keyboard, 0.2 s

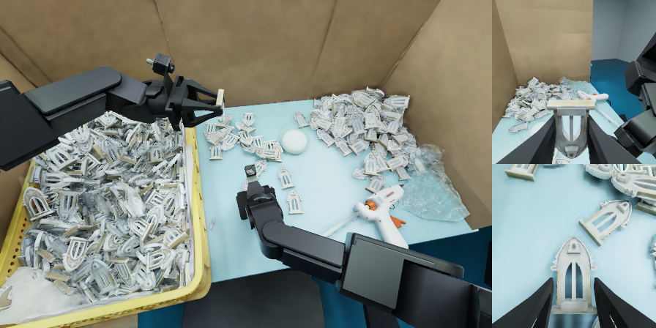R 14 609 252, -15 76 63, 97 -2 26, 42. L -61 333 336, 100 1 -6, -6 0 -100, 31. Base. Camera 635, 0 86 50, 100 1 0

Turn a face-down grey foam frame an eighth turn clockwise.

R> d1 f6 s1 x20 L> x11
